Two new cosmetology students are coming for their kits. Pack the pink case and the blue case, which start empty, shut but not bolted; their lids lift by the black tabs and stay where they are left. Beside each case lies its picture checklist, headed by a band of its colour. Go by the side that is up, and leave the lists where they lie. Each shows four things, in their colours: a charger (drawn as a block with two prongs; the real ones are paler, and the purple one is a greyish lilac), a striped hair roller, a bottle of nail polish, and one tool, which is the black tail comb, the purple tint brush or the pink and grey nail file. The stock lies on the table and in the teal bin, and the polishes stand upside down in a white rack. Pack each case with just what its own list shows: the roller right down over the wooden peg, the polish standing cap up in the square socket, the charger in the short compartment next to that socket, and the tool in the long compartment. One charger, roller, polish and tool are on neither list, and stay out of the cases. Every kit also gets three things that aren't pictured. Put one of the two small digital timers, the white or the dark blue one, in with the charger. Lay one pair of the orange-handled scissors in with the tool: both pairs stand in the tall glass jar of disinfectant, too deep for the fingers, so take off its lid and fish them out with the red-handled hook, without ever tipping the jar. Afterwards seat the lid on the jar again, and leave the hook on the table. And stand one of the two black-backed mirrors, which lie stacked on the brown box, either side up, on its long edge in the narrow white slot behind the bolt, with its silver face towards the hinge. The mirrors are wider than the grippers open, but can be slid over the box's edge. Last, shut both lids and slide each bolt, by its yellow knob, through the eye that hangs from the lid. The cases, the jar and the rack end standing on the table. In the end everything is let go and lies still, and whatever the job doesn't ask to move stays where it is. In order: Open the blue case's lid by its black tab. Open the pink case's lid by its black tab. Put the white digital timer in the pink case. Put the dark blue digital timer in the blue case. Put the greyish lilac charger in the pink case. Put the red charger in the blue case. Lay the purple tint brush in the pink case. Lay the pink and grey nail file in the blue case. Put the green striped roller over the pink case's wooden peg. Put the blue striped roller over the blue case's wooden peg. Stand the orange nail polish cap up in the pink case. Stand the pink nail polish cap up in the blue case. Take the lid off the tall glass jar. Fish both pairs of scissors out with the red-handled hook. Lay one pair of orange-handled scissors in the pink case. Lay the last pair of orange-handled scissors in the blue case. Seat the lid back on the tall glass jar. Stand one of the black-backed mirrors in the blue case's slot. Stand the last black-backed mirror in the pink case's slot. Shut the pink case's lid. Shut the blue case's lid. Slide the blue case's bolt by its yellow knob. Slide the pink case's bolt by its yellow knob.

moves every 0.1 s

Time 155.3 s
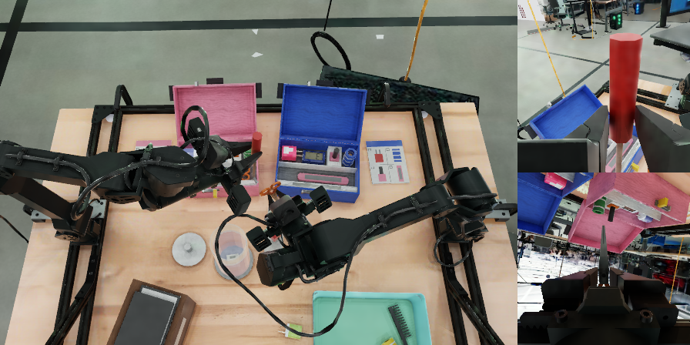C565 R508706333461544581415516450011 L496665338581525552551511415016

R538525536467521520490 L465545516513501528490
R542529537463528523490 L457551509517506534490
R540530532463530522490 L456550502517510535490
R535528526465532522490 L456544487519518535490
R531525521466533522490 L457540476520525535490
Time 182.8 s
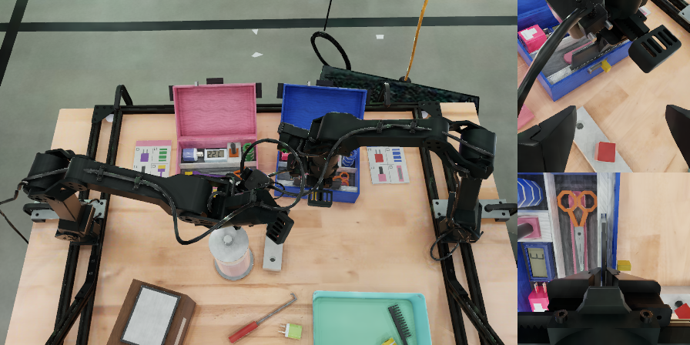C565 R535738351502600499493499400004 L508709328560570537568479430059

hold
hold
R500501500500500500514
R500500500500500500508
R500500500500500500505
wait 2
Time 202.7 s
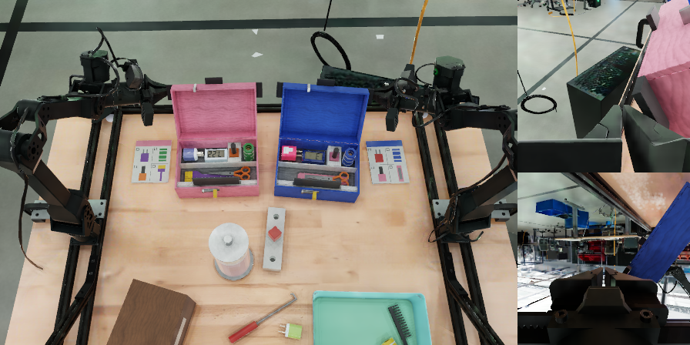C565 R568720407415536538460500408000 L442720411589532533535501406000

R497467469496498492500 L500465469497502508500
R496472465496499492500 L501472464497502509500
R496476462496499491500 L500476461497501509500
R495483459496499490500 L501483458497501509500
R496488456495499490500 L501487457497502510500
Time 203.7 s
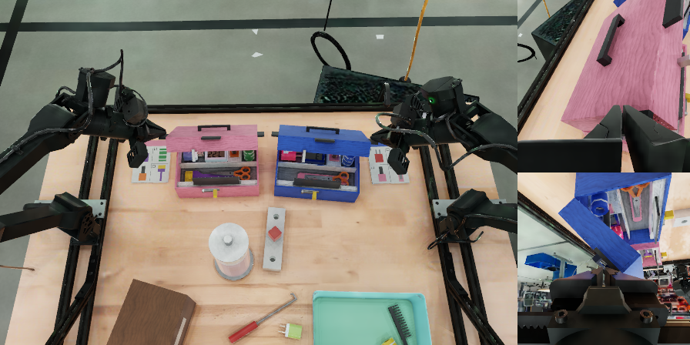C565 R564710366433570525465500406000 L443709370571567522528501404000

R497524461494498485500 L501524461495501514500
R498529467494499485500 L501529467495501515500
R498531471494499486500 L501531472495501514500
R499529480495500488500 L501527480496501512500
R499524486496499490500 L500523486497501510500
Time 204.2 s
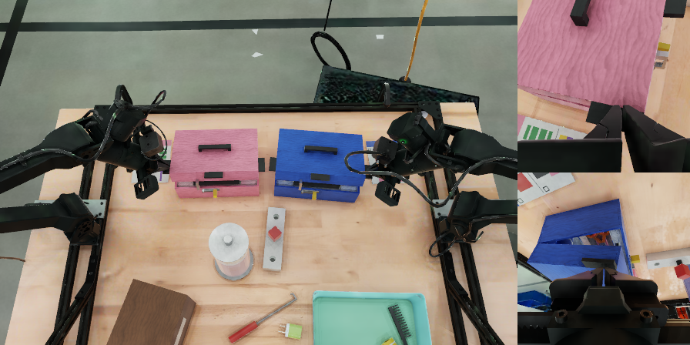C565 R563724351451586516468499405000 L444723356554583515526500403000

R500519492497500492500 L500518492498500508500
R500516493498499494500 L501514494499500506500
R501512496499500496500 L500511496499500504500
R500509497499500497500 L500509497
R500505499 L500504499
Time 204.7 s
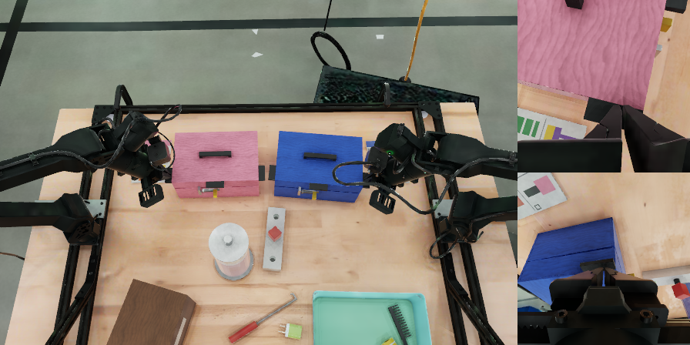C565 R563730348458590513469499405000 L444729353547587513525501403000

R500502500
hold
hold
hold
R501492500 L500489500
R500483499 L499479500500500501500
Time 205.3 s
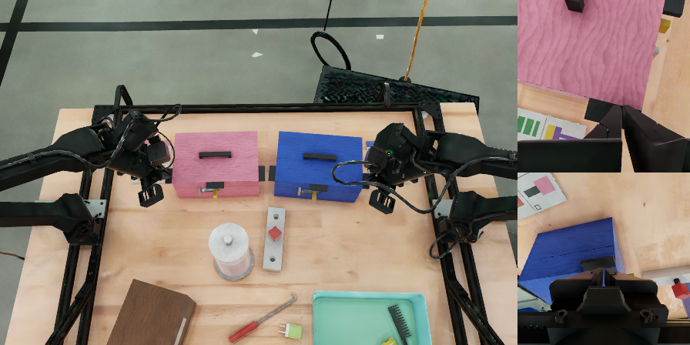C565 R563729348458590513468499405000 L444728353547587513525501403000

R493481495506498497500 L499478499503502504514
R486484491511497493500 L498482499507503508508
R474494488518496494500 L501493500510504511523
R466504487522496497500 L505501500512505512516
R462515484527494499500 L513505500514507511529
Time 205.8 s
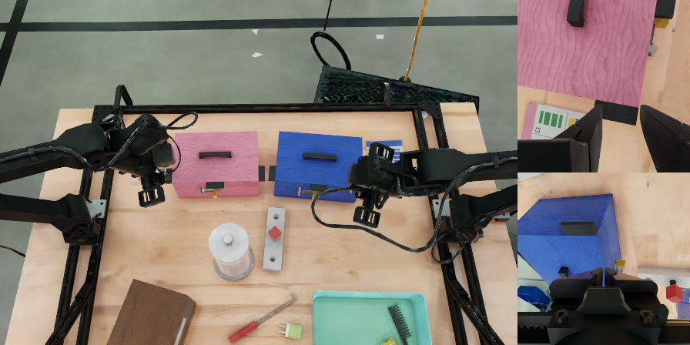C565 R551725343463586534476527407000 L445722353534591523517518403028

R461519481531493500500 L520504499516508511519
R471528489528493499500 L528503497518509509530
R480534498523494498500 L533501493520509508520
R488527506512497498500 L537501491521509506530
R492517508505499499500 L540500490521509504520
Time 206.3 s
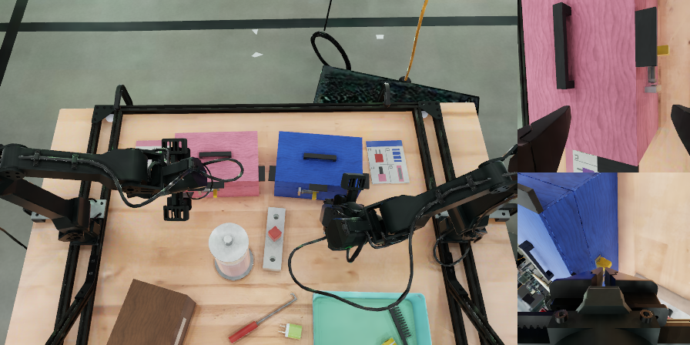C565 R539738340459569559486559421000 L461723349527584548496550414073

R495507506 L543508493521509503512
R499503502 L546514496521508502500
L532516504514505502500
L518515509506502501500
L506510508
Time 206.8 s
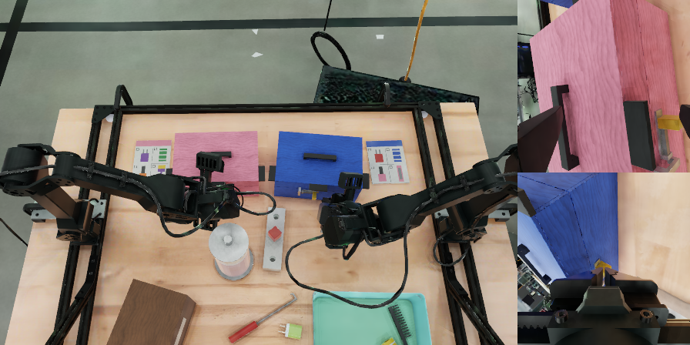C565 R539739341459569560486560421000 L477729350530571563487569429079

L502504502
hold
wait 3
R497504504 L502505503
R495508508 L504509508
R495509508 L503509508
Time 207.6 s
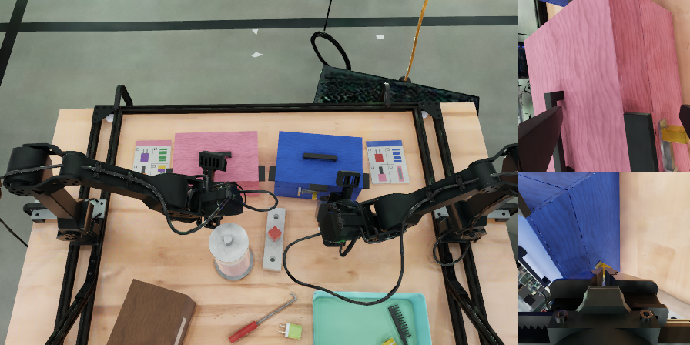C565 R537741343459569560485560421000 L478732352530571563487569429079

R495508506 L501508506
R494504503 L497505502
R492501501 L493502501
R491500501 L491500500
R491500501 L491500500
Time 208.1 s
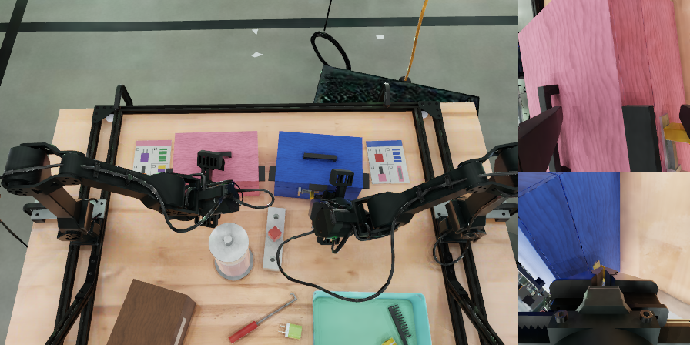C565 R534742344460569560486560421000 L476733353530571563487569429079

R491500501 L491502500
R492500501 L492501500
R495501500 L495500500
L498500500
hold
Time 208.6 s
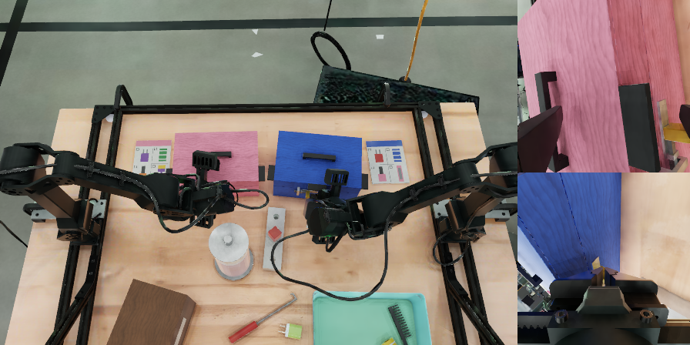C565 R531742345460569560486560421000 L473733353530571563487569429079

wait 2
R505494494 L498494494
R512489489 L497488489
R523481483498500499500 L494475482497500501500
R531476480496500498500 L489468479495499501500
R537469487486501499516 L476468476484503500500
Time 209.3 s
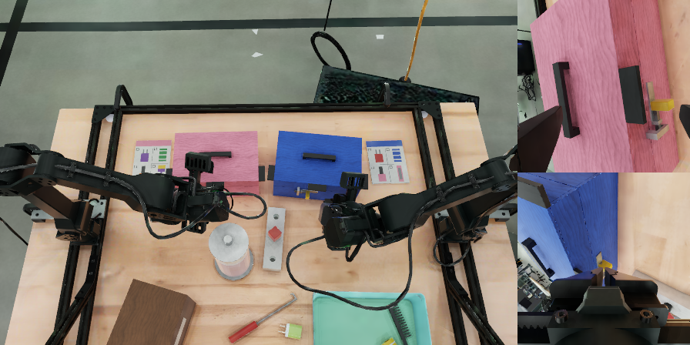C565 R541733338460573556486556418001 L469723346529575559486565425079

R541466495477501499516 L464474475475508500500
R529461498472499502527 L464478476472510494500
R518457498472497504516 L470477477474508489500
R511466495480496504509 L480481484481504490500
R511479493487495502500 L486484490487502493500
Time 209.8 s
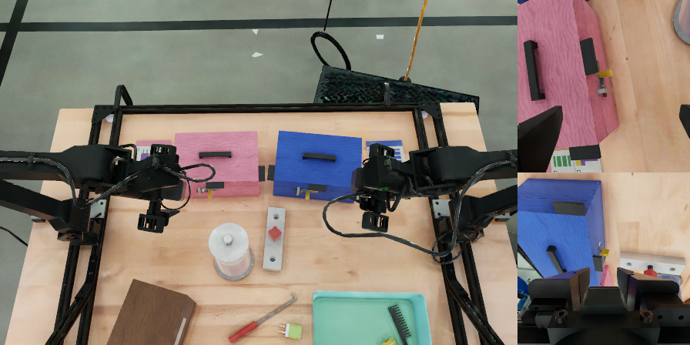C565 R552716337457587522487518403029 L455712336543587522483532407079

R507493495494497500500 L494492497495501496500
R503498498 L498497499
hold
hold
hold
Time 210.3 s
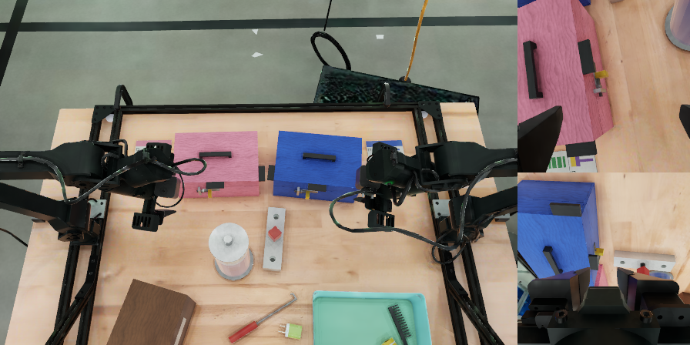C565 R553714336456588518489514402029 L454711335546587519483529406079

hold
hold
hold
hold
hold
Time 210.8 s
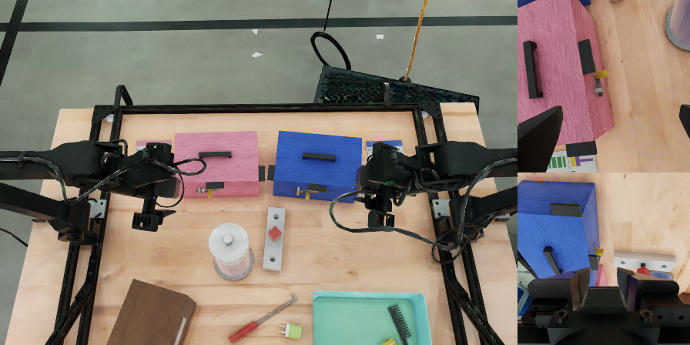C565 R553714336456588518489514402029 L454711335546587519483529406079

hold
hold
hold
hold
hold
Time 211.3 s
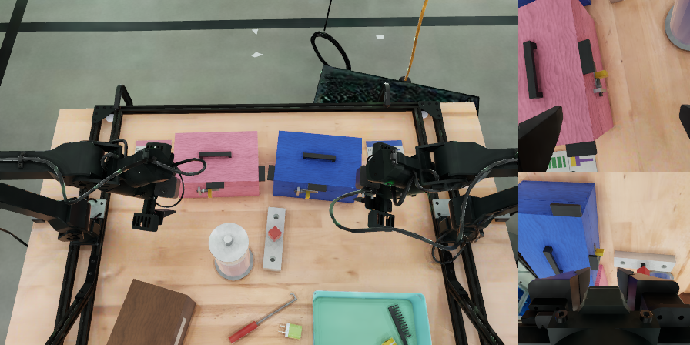C565 R553714336456588518489514402029 L454711335546587519483529406079

done
